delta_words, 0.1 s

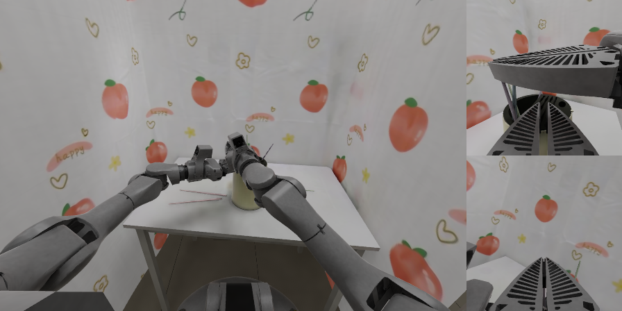R -11 308 702, -26 8 96, 91 -31 27, 2. L 46 387 679, 90 10 43, 43 1 -90, 11. Base. Camera 594, 0 46 89, 100 0 0

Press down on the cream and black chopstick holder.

R left 2 up 8 near 1 tipaway 0 close 2 L down 4 close 1 B500500500
